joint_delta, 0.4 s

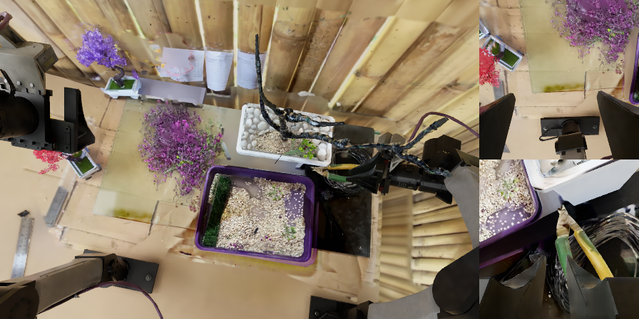R joints -14 114 80 -65 -63 -85, 354 -257 95, 15 89 -44, 93 -27 -24, 21. L joints 11 84 111 -88 6 9, 271 351 320, 50 -1 -87, 0 -100 1, 87. Camera 150 1 763, 28 6 -96, 18 -98 -1

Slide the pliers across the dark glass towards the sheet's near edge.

R515571603370540255501
